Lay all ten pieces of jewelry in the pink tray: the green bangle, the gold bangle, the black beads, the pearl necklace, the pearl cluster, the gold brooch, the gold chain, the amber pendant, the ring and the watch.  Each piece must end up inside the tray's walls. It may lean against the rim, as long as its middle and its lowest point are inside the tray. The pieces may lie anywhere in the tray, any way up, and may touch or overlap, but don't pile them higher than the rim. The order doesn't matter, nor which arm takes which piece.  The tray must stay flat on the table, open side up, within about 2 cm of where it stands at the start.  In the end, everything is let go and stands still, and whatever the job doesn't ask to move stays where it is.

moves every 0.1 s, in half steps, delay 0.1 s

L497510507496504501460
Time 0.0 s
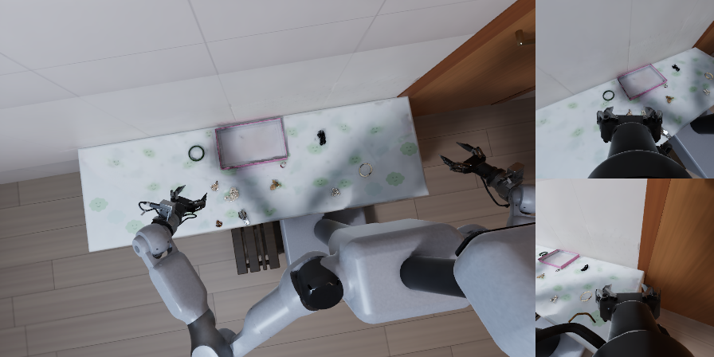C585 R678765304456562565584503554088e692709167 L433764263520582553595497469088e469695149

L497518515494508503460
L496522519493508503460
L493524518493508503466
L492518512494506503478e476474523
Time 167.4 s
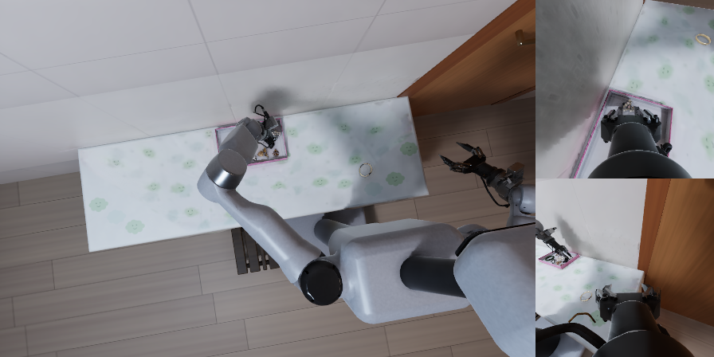C585 R678765304456562565584503554088e692709167 L512819329537591518546499411029e470675265

L493508505502498502512
L496506503502500500508
L500504498
L496502501
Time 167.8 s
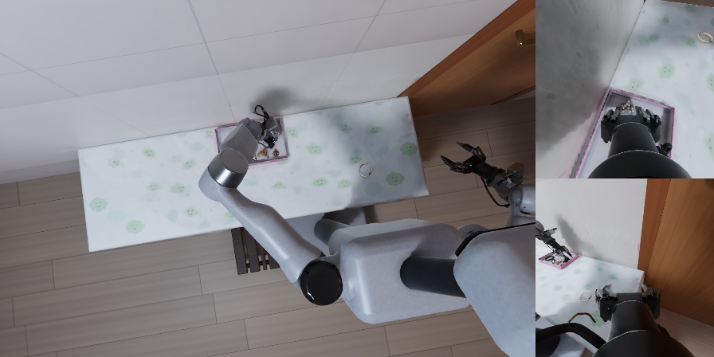C585 R678765304456562565584503554088e692709167 L511820330536591519546500411039e471676266

L496502501
L496502501
L498502498
hold
L500490498498500502539
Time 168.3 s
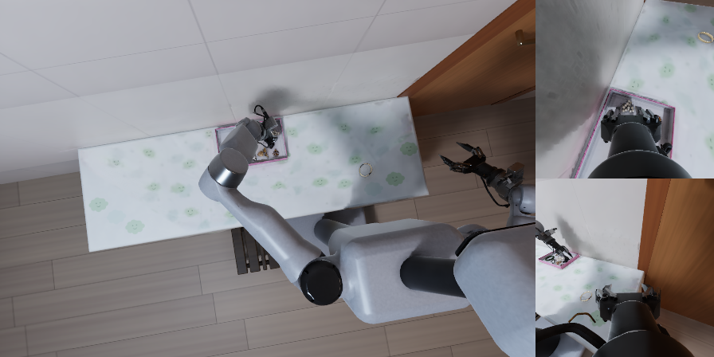C585 R678765304456562565584503554088e692709167 L511820330536591519546500411039e471676266

L500478500500500502539
L503468504500500500528
L500468502500500500510
L502466500
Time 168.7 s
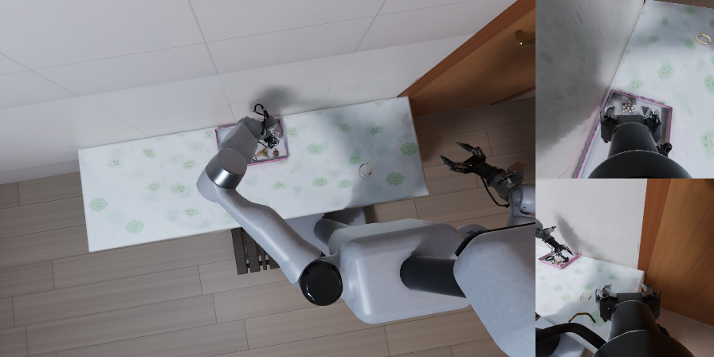C585 R678765304456562565584503554088e692709167 L511816330536592519546500411077e470673265

L502478500
L509484496
L518484490500504500500
L525480491
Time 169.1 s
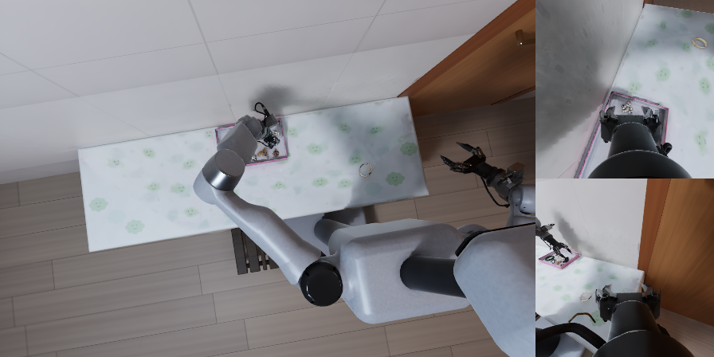C585 R678765304456562565584503554088e692709167 L512812330536592519546500411078e469670264

L523478493500504500500
L523478493
L523480491500504500500
L525480491
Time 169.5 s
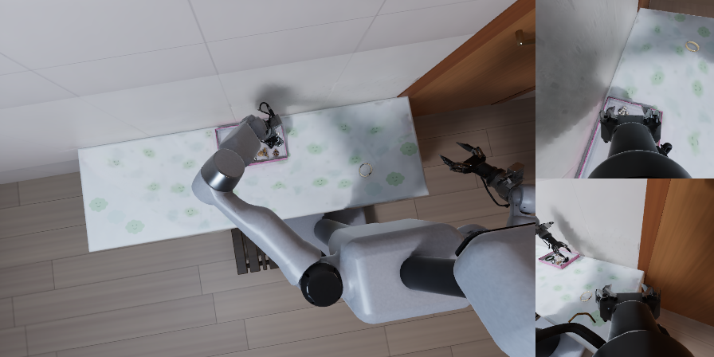C585 R678765304456562565584503554088e692709167 L516808328536591517543500410078e469667263

L515486495
L517492495
L523498493500502500500
L531498490
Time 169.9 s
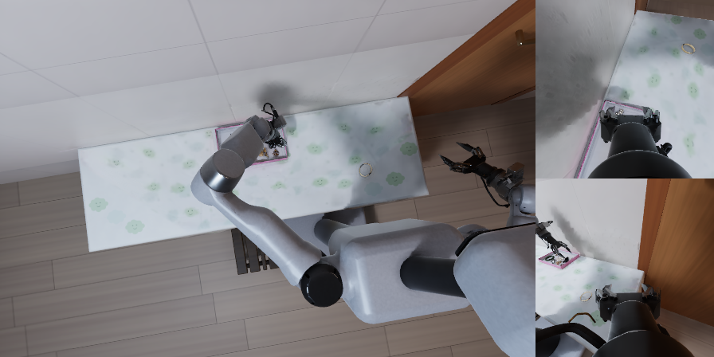C585 R678765304456562565584503554088e692709167 L520806326536592517542500409078e469665263

L533496492502504500500
L535496489
L533496490500504500500
L533496492
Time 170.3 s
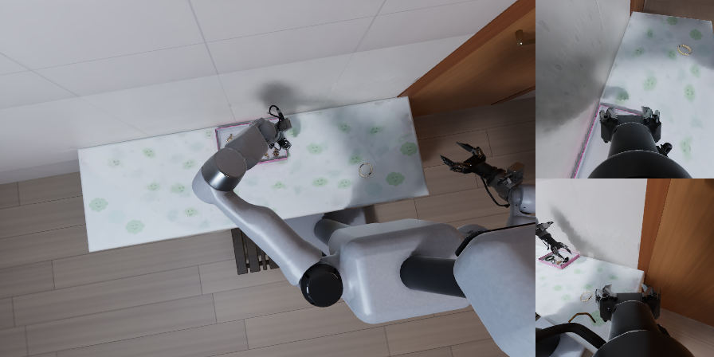C585 R678765304456562565584503554088e692709167 L525807324537592516541500409078e470665264

L531496494500504500500
L533496492
L531498492502504500500
L533498490
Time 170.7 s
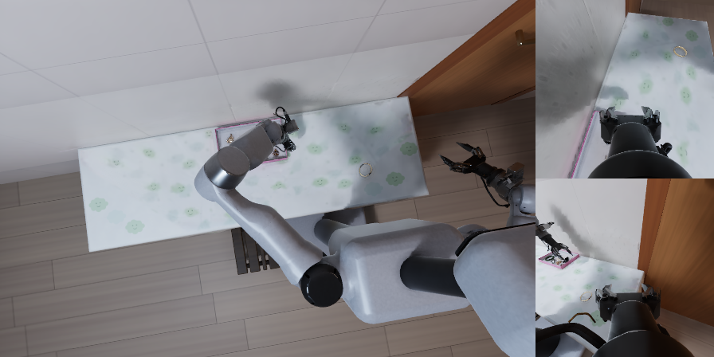C585 R678765304456562565584503554088e692709167 L530807322537592516539500408078e471665266

L533498490500504500500
L534498487
L535498489500504498500
L534500487
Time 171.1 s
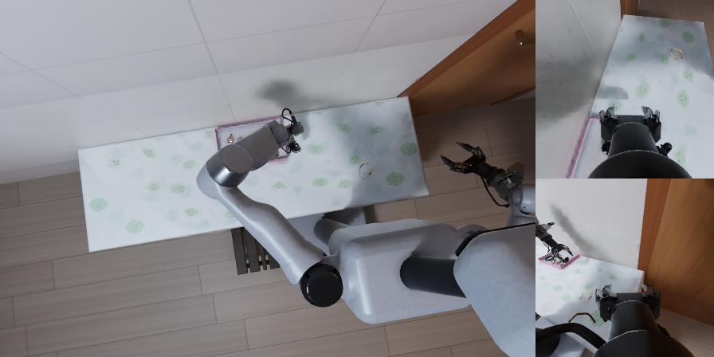C585 R678765304456562565584503554088e692709167 L536806320537592515536500407078e473665267

L530500488
L532500486500504500500
L532500488
L534498487500504500500e503510504
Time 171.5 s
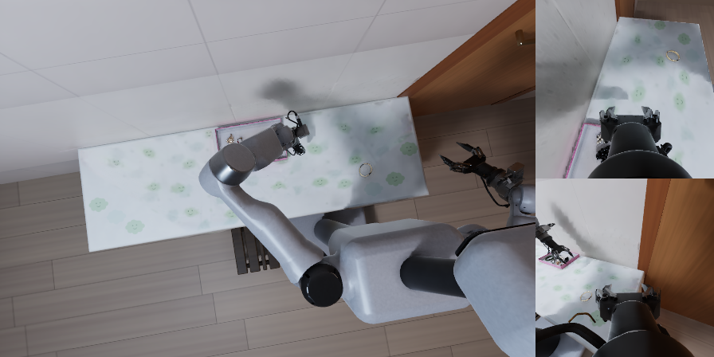C585 R678765304456562565584503554088e692709167 L541807318538591514535500406078e474665268

L532498488e502510502
L534498487500504498500
L532500488
L532500488
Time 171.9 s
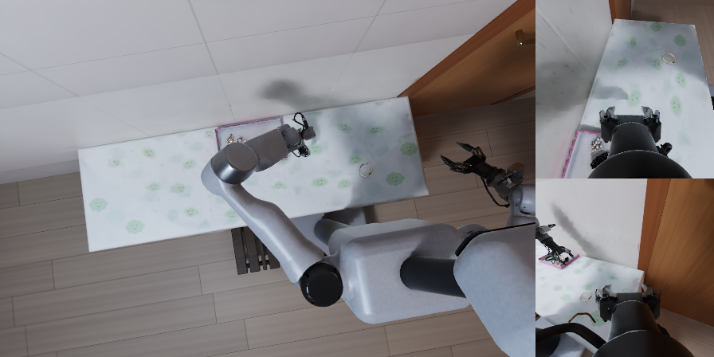C585 R678765304456562565584503554088e692709167 L547807316538591513532500405078e475666269

L532500488500504500500
L532500486
L532498488
L532500486500504500500
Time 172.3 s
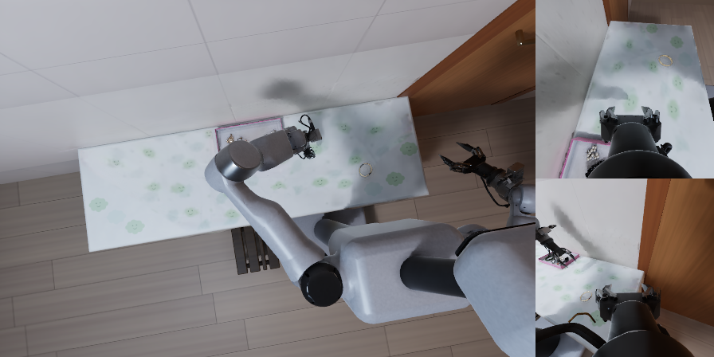C585 R678765304456562565584503554088e692709167 L552807314538591513531500405078e477667271

L534500487
L532500488500504500500
L532498486
L532498486500504500500
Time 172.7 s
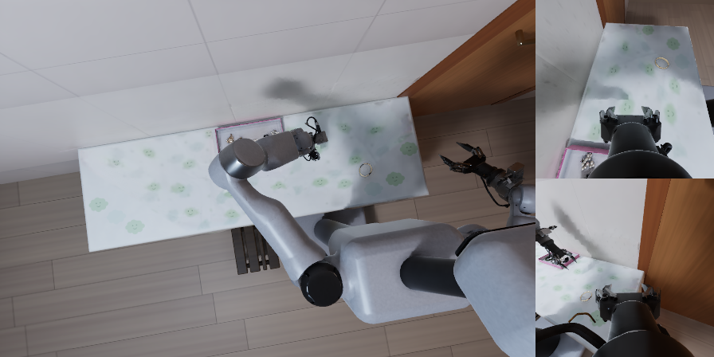C585 R678765304456562565584503554088e692709167 L558807312538592512529501404078e479668273

L532500486
L532500488
L530500486498504498500
L532498486
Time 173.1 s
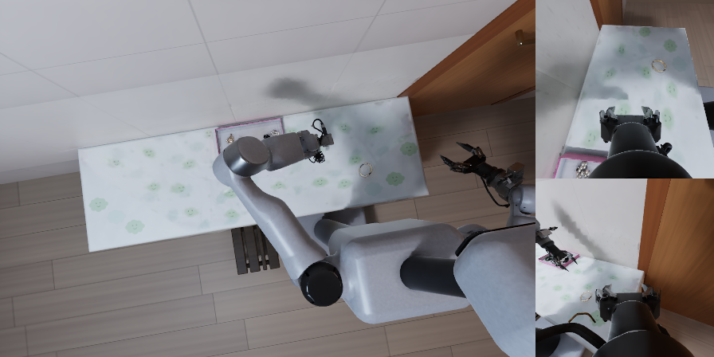C585 R678765304456562565584503554088e692709167 L564807309539592511527500404078e482669275

L532498488500504500500
L533498490
L532500486e509512506
L532500486500504500500e509512506
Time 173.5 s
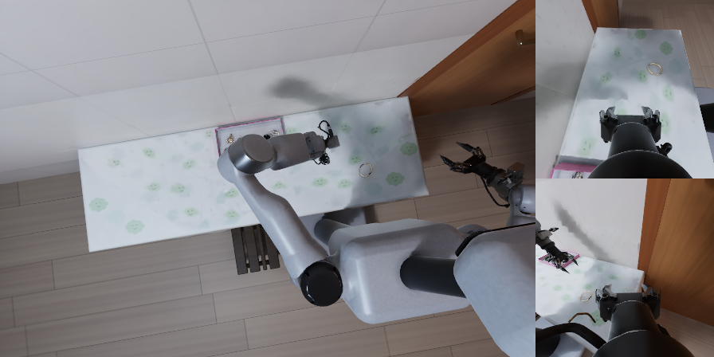C585 R678765304456562565584503554088e692709167 L569807307539592510525500403078e484670277

L532500486
L532498488500504500500
L530498486
L532498488500504498500
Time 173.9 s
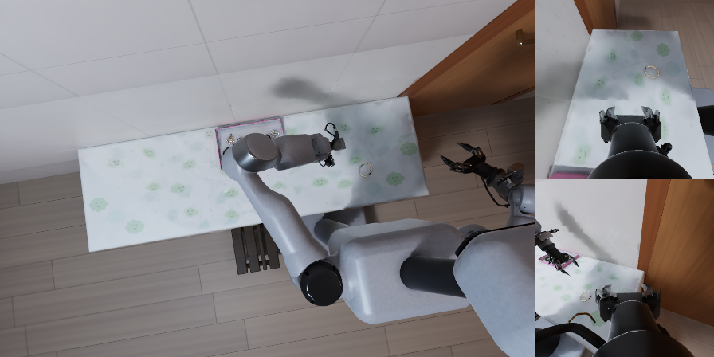C585 R678765304456562565584503554088e692709167 L575808305539592509523500403078e487672278

L532500486
L532500488500504500500
L532498488
L532498488500504500500
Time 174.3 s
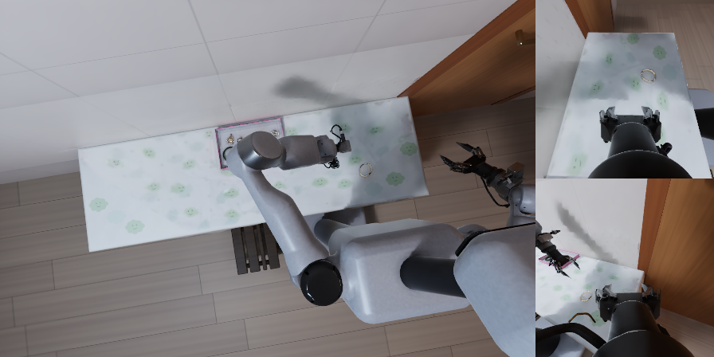C585 R678765304456562565584503554088e692709167 L580808303539592508521500402078e490673280

L530500486
L530500486500504500500
L530498486e523498512
L532498486
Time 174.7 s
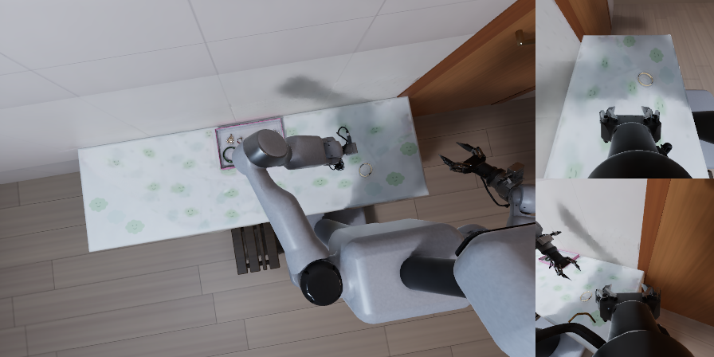C585 R678765304456562565584503554088e692709167 L586808301539592507518500402078e493675282

L530498486500504500500
L528498488
L530500488500504500500
L530500488
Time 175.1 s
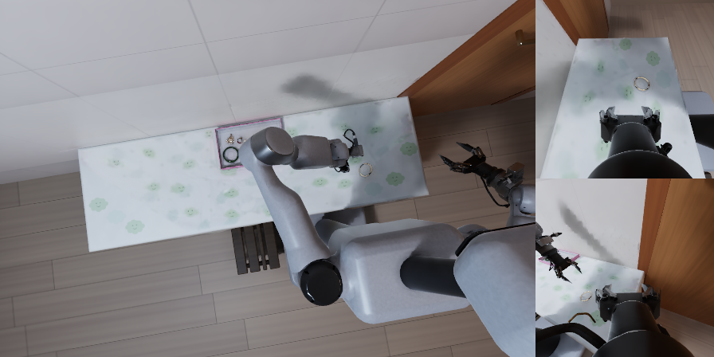C585 R678765304456562565584503554088e692709167 L591808298540592506516500401078e497675284

L529500490500504500500
L529498490
L529500490
L531500490500502500500
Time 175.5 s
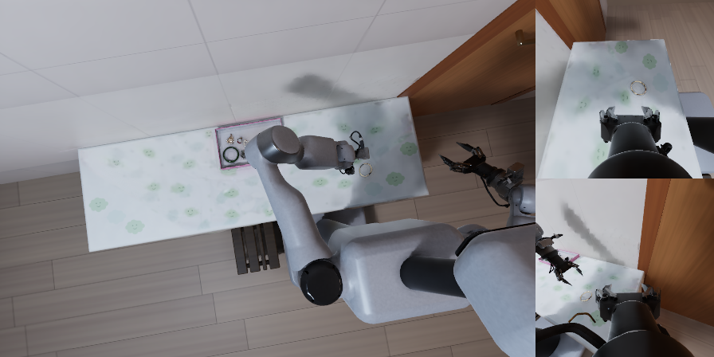C585 R678765304456562565584503554088e692709167 L597808296540592506514500401078e501677285

L531500490500504500500
L529498492
L529500490502502500500
L529500490502504498500
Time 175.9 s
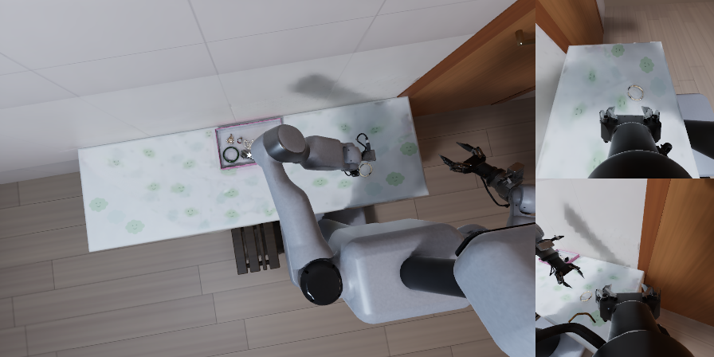C585 R678765304456562565584503554088e692709167 L603808294540592505512500401078e505678287

L528500488
L518498497
L517498495500502500500
L518500497
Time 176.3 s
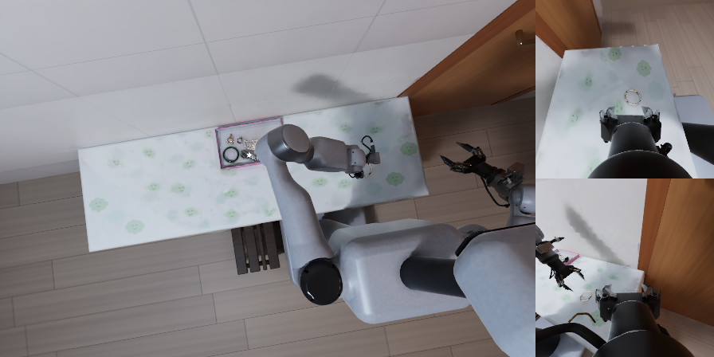C585 R678765304456562565584503554088e692709167 L607808292541591504510500401078e508680287

L521500494
L519500494500502500500
L517498495e520496506
L515498495
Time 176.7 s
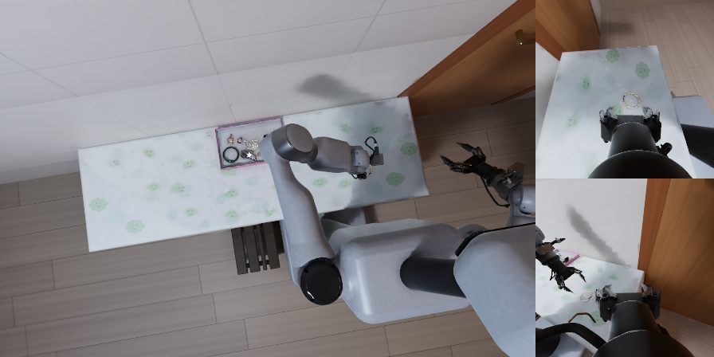C585 R678765304456562565584503554088e692709167 L610808290541591504509500400078e510681288

L512498500
L510500500500502502500
L512500500
L512498498
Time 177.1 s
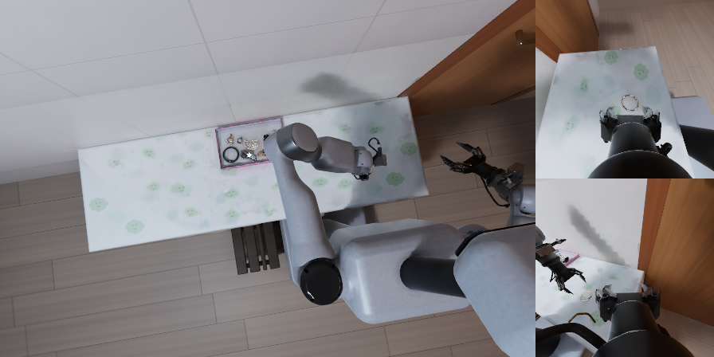C585 R678765304456562565584503554088e692709167 L613809290540591503508500400078e513680289

L510498498
L509500496
L512498498
L512498498500502500500
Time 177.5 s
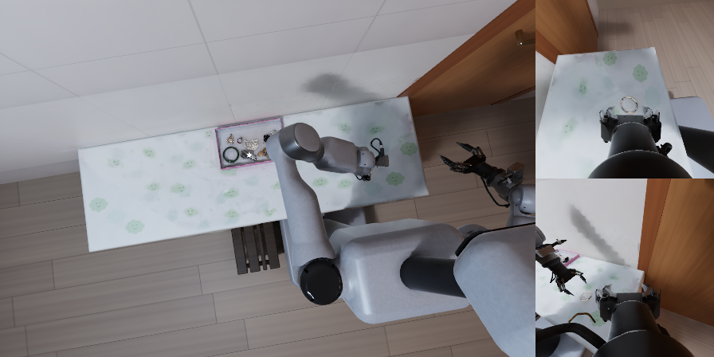C585 R678765304456562565584503554088e692709167 L615809289540592503508500400078e515681289

L512498498
L512500498
L512500498
L510500498
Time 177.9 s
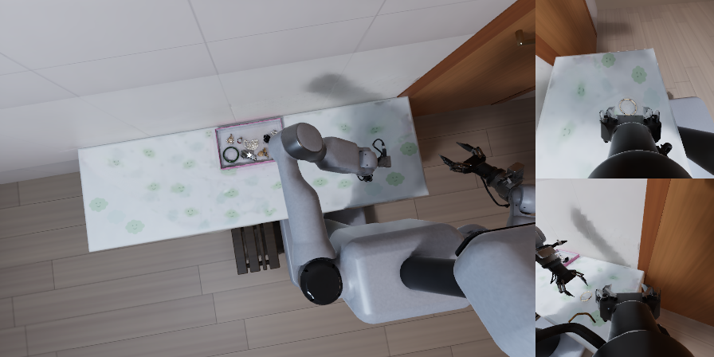C585 R678765304456562565584503554088e692709167 L617809288540592502507500400078e516681289

L508498498
L504498499
hold
hold
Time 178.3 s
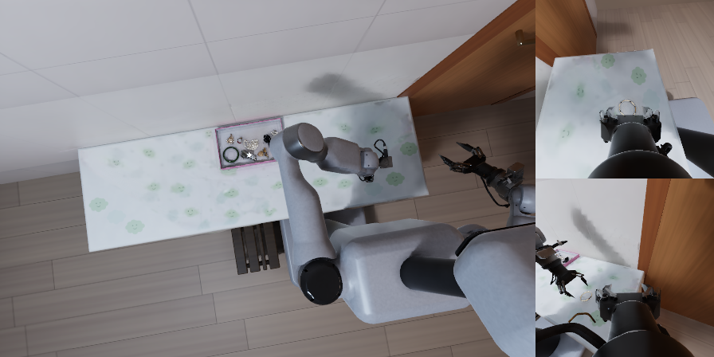C585 R678765304456562565584503554088e692709167 L618808288540592502507500400078e517682289

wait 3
L502512502
L503524504
L501530504500498500500
L498530500
L498530500
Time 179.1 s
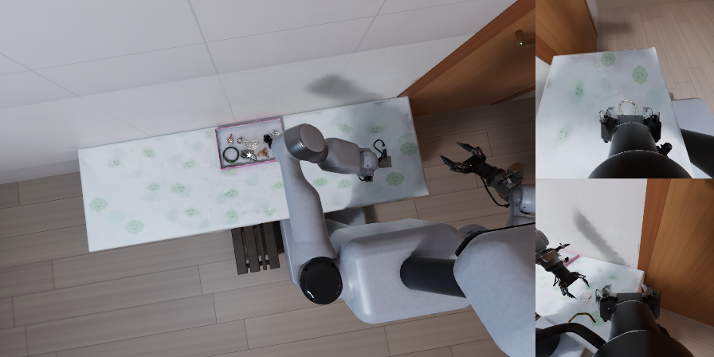C585 R678765304456562565584503554088e692709167 L618812288540592503508500400078e519685289

L498532500
L498524500
L498524500
L500526500
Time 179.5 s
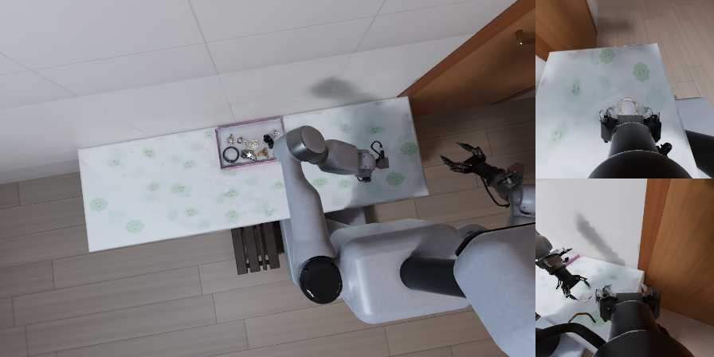C585 R678765304456562565584503554088e692709167 L618818288540592503508500400078e520689289

L498522498
L500514498
L500506500500500500495
L500502498500500500495
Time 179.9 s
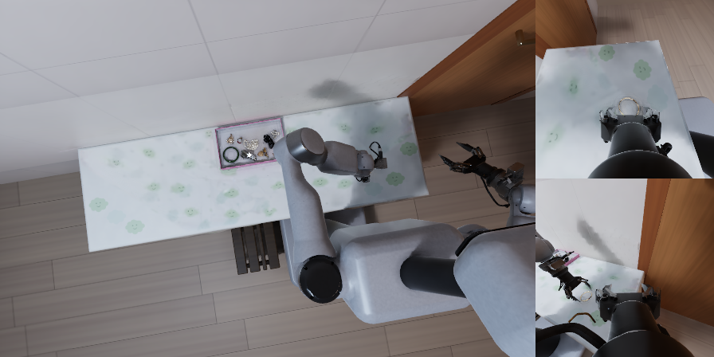C585 R678765304456562565584503554088e692709167 L618821288540592503508500400078e520692288

L500500500500500500492
L500500500500500500492
L500500500500500500492
L500500500500500500492
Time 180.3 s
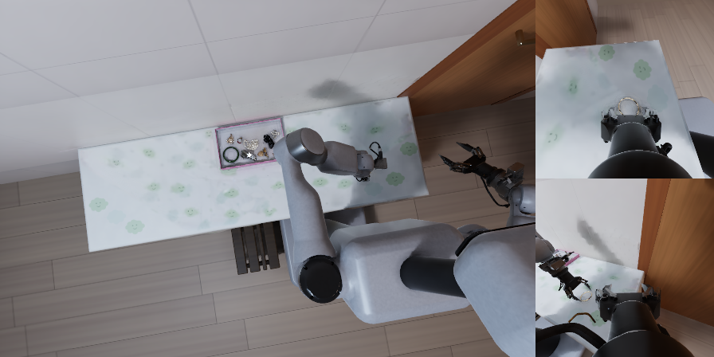C585 R678765304456562565584503554088e692709167 L618821288540592503508500400069e520692288

L500500500500500500492
L500500500500500500492
L498500500500500500492
L498500500500500500492
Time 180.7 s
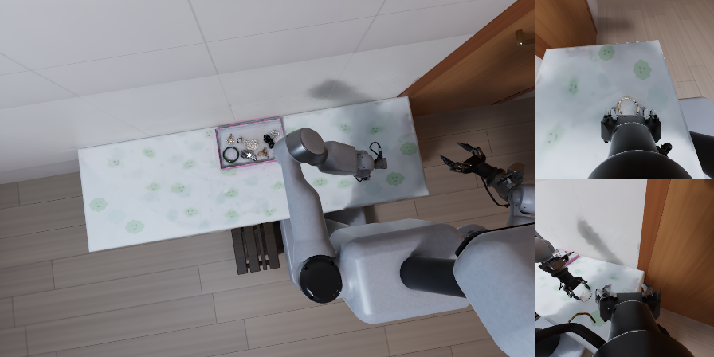C585 R678765304456562565584503554088e692709167 L618821288540592503508500400061e520692288

L498500500500500500495
L500500500500500500495
L500492500500500500506
L500482500
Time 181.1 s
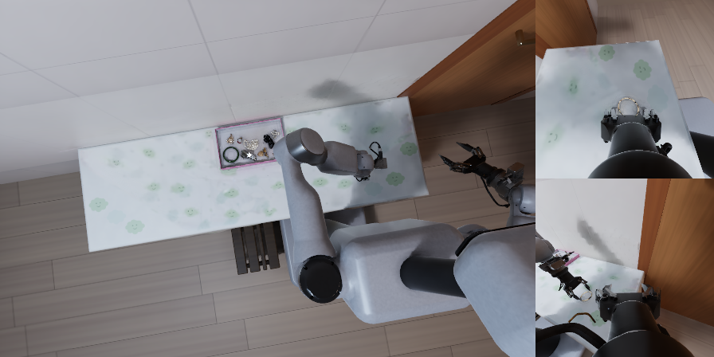C585 R678765304456562565584503554088e692709167 L618821288540592503508500400061e520692288

L500472500
L500468502
L502468502
L503478504
